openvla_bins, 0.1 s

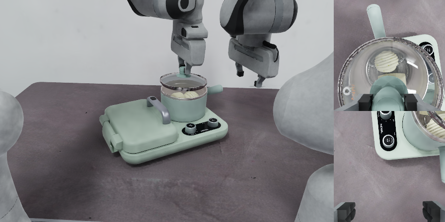R 255 -103 877, 1 87 49, -36 -45 81, 78. L 57 -139 916, -3 90 44, 30 43 -85, 33. Camera 536, 0 -88 -48

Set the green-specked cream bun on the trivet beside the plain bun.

128 128 128 128 128 128 255 128 129 129 128 128 128 44
